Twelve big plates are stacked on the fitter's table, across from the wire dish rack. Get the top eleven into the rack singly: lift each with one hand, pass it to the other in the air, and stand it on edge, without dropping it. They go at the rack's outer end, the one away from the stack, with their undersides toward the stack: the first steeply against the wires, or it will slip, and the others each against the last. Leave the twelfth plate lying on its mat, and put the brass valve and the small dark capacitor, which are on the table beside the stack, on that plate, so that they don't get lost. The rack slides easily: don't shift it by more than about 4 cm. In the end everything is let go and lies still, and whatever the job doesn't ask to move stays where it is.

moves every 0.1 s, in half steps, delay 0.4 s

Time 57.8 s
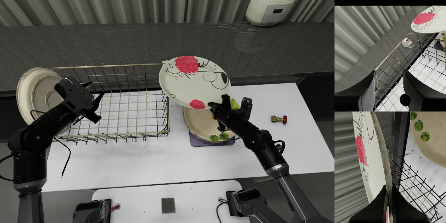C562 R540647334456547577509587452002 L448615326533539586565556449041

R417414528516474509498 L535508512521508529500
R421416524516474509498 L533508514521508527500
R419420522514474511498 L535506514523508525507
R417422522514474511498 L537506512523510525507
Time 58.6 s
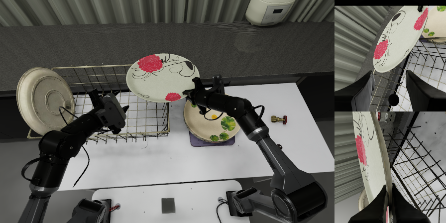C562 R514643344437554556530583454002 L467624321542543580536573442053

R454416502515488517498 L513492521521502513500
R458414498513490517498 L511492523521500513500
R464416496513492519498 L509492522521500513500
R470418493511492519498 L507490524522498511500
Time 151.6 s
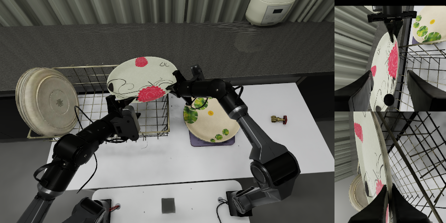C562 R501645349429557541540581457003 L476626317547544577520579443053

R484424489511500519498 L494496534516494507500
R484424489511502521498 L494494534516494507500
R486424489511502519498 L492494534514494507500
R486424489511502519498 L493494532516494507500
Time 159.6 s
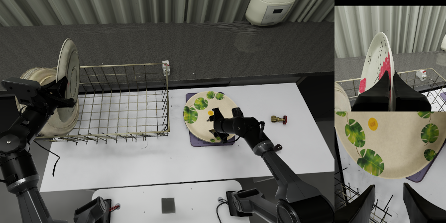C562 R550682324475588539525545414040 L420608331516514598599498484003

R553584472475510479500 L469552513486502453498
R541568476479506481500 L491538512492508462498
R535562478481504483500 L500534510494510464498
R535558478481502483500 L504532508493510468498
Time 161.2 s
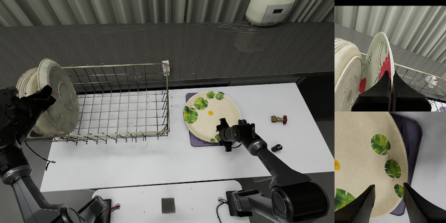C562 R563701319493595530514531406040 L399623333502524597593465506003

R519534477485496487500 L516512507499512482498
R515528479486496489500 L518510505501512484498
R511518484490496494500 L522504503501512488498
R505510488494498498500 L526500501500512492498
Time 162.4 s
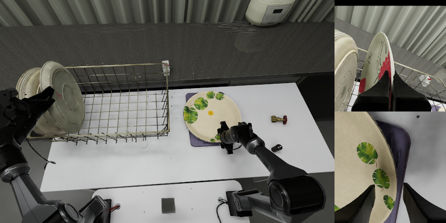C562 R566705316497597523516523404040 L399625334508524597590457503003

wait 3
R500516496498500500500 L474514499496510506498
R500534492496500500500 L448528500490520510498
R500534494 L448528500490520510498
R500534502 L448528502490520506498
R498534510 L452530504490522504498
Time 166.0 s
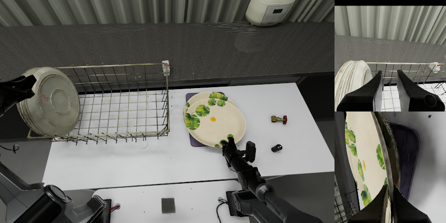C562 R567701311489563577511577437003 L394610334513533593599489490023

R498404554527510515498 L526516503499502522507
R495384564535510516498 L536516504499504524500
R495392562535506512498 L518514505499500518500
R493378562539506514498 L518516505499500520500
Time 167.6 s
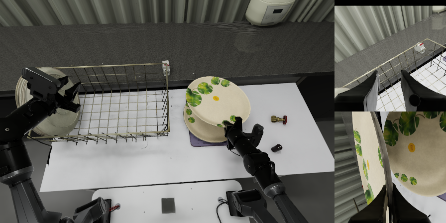C562 R563671324485553584494584446003 L430611330526535590586533462034

R454380544530486507498 L513522513505500522507
R448372548528484507498 L524522511505504526500
R466386540528490505498 L507518514505500522500
R460392540528488505498 L507518514505500522500
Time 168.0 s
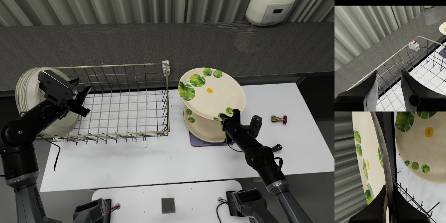C562 R555660327474548584497586449003 L438612329529536588579543456038

R448394540524484507498 L513520513507500524500
R434388543524480507498 L523522513509504526500
R454398536524488507498 L509516516507498520500
R450402536524486509498 L509516516509500520507
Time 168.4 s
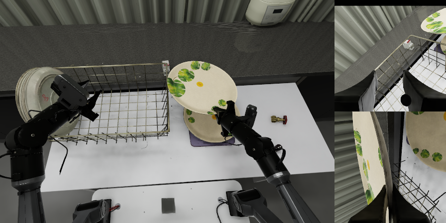C562 R547652331464547580504587450003 L445614327533538587571551451041

R440404539522484509498 L515516517511502525507
R428402541520478509498 L525518515513504527500
R420404540520476509498 L527518515515506529500
R418406538520476511498 L529518515515506529500
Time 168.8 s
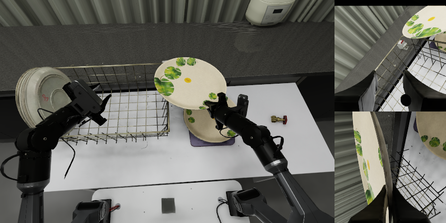C562 R538647334454549574512586451003 L452616325536539584561559447044

R416410536518476511498 L529516515517506527500
R414414536515476513498 L529516515517506527506
R412416534515476513498 L531516515519508527506
R417418530515478515498 L529512517519506525500
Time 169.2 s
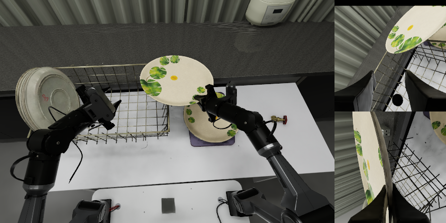C562 R525644339443552564523585452003 L461619323541541582547567443047

R439416521515486517498 L515506521517502519500
R447418516515490519498 L509504524515500517500
R451416514515492519498 L509504524515498515500
R451414514517492521498 L509506526515498517500
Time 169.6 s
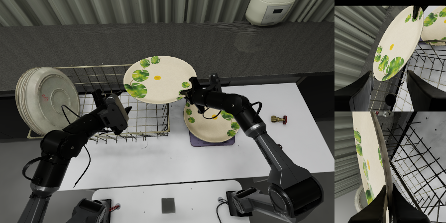C562 R512644344435556551534582454003 L470623320545543579532575441052

R455414512517494521498 L507506528515498515500
R462412508517496521498 L505506530515498513500
R468412505515498521498 L503504530516496511500
R470414503515498521498 L503504532514496511500
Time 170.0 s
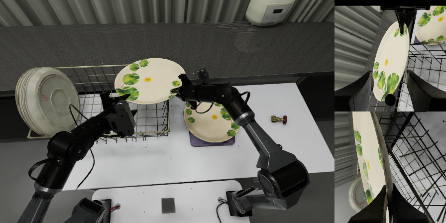C562 R505646346432558544539580455003 L474624319546544577524578442052

R472414503515498521498 L501502532514496511500
R472416501513498521498 L501502532514496511500
R472416501513498521498 L501502532516496511500
R476416497513500523498 L499500532514494511500
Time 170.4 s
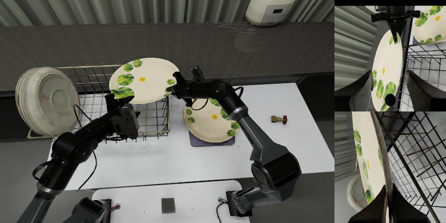C562 R501646348430558541541580456003 L476625318547544577520579443052

R480418495513502523498 L496500534514494509500
R484418495513502523498 L492498534514492507500
R486418493513502521498 L492496534514492505500
R486416495513502521498 L492496534512492505500
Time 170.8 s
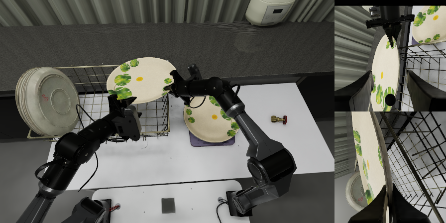C562 R499646349429558539542580457003 L477626317547544576517580443052

R486416493513504523498 L492496534512494505500
R488424495513504521498 L493496528512494507500
R494434498511504517498 L491494520510496504500
R500450502510504510498 L491496512508496504500
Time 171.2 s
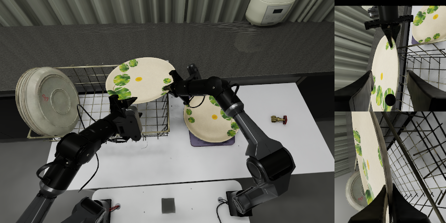C562 R498646349428558538542580458003 L477626318546544577517581443052

R502472502508502506498 L496498506
R502492502 L498498504
R502502502
R502508502
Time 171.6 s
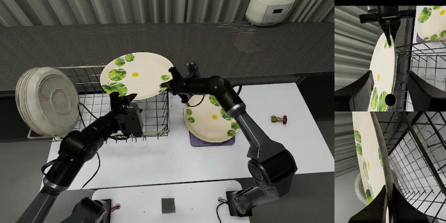C562 R496637348424551541536585461003 L477626321544541580517583447052

R502510502
R502508502
R502508500
R500506500
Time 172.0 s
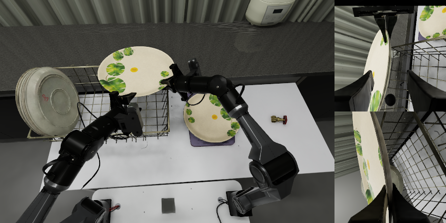C562 R496635348423548543533586462003 L476626322543541580516584448052

R500504500
hold
hold
hold
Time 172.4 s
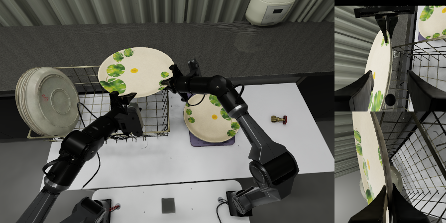C562 R496636348424549542534586462003 L476626322543541580516584448052

L515510521500500500490
L532520544500500500490
L540526554500500500495
L541524558502500498489
L541520556504500498489
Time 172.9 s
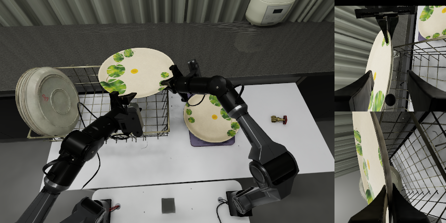C562 R496636348424549542534586462003 L477626322543541580516584448048

L530510541504500498485
L521500527504500498489
L508490510504500498485
L502484502506500496489
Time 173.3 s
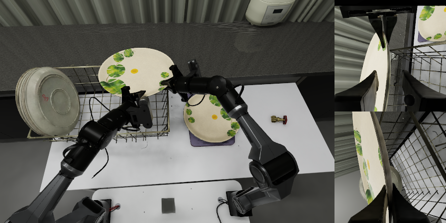C562 R496636348424549542534586462003 L484633332543543579516583446033

L498484498506500498495
L498486496
L496488494
L496488496
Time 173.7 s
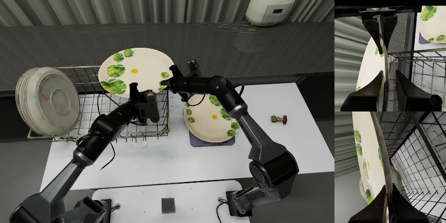C562 R496636348424549542534586462003 L487635336543543579516583447014

L496490496502500498487
L496490496502500498487
R500496502 L498494494
L498496494
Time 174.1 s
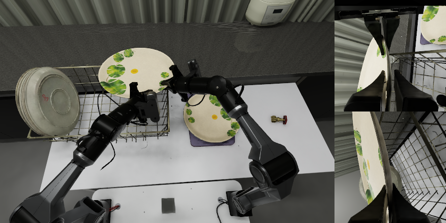C562 R496636348424549542534586462003 L487634336543543580516583447013

L498496494
R500498502498502500520 L498496496
R502498502500502500520 L500496496
R502502502498502498513
R502512498 L500496500
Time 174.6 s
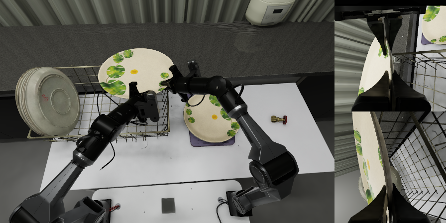C562 R496636348424549542535586463003 L487634336543542580516584448003

R502512498
R502514498
R500512498
R523498485498498496505
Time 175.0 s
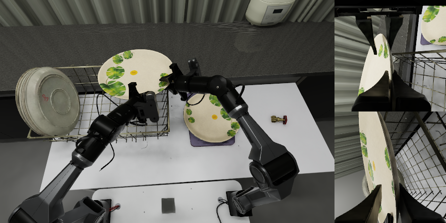C562 R496634349423547544532587462021 L486634336543542580517583447003

R545484470498498498505
R541486474 L500496502
R546482468 L478480501499494486498
R550480462 L456468500495486472498
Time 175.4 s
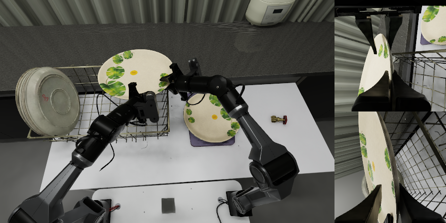C562 R497634348424548544533586462023 L486634335543542580516583447003

R556512465490504494505 L440460499494480464498
R554550468482508489505 L434456499492478460498
R537564482480508489500 L452466500493484468498
R539580486477512487500 L454470498493484468498
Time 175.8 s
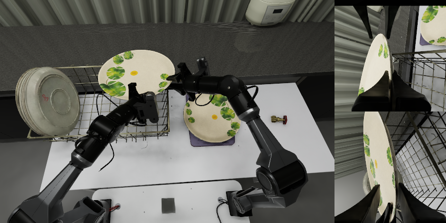C562 R505628344425548545533587463026 L485633335544541580521581446003

R543586486477514485500 L450472498493484468498
R537574488481512487500 L458478500495486472498
R539576490481514487500 L454474500493486470498
R545582488479516485500 L448472498494484466498
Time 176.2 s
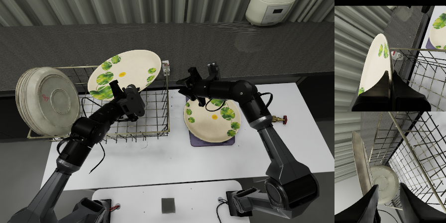C562 R513632340429553546535583457030 L475627335542536583542573447003

R538574492481514487500 L460478498493488470498
R541580490479514485500 L458476498495486468498
R545586488477516485500 L454476498494486466498
R539576490481514487500 L462482498493488470498
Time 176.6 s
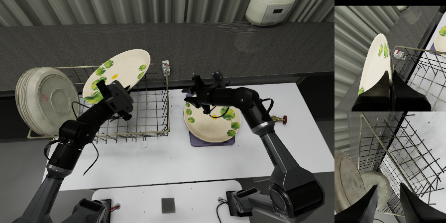C562 R519641337436562546537577448030 L467623334540533586558564449003

R543580490479514485505 L460480496494488466498
R549586488479516483505 L454478496494488462498
R543578488481514485500 L466484498494490466498
R545582486479514485500 L462482498494490464498
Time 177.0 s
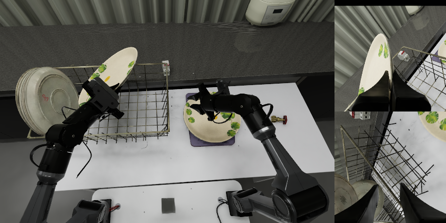C562 R525650334444570545538570439030 L459618333537528588571552453003

R549588484477516483500 L458482498492490460498
R543578486479514485500 L468488499492494466498
R547584482479514483500 L464488500492494462498
R553590478477516481500 L458484500494494458498
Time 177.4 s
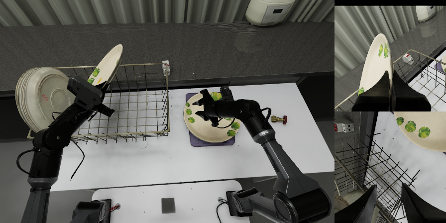C562 R531658332451576544537563432035 L452614332534523591582540459003

R545580480479514483500 L468486501494496462498
R549584478477514483500 L464488502496494462498
R555590477477516481500 L456492504494494458498
R549582478479514483500 L468494505494498460498
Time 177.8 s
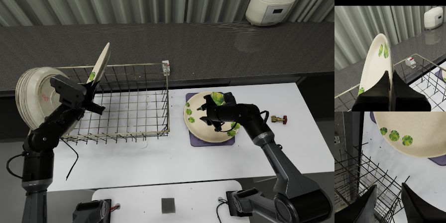C562 R537667330460582541535555424035 L443611331531520593590524465003

R553584474477514481505 L458502508492496456498
R557590473475514479505 L449510512490496451498
R549582474475512481500 L461514512490500455498
R551586470473512481500 L453526516490498455498
